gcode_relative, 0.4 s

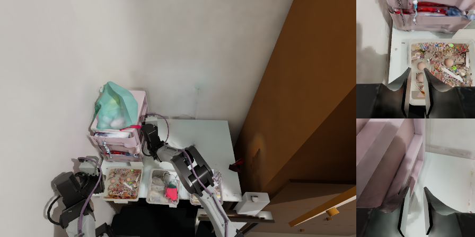R 539 149 76, 93 27 -24, 25 -96 -9, 22. L 233 305 121, 88 0 -47, 0 -100 0, 19. Camera -92 -40 868, 67 3 -74, 4 -100 -1

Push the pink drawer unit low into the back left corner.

T1 G91 G1 X1.1 Y12.3 Z-0.3 A0.4 B-0.1 C0.2 S24.8
T2 G91 G1 X-0.2 Y-0.1 Z-0.3 A0.0 B0.0 C0.0 S20.0
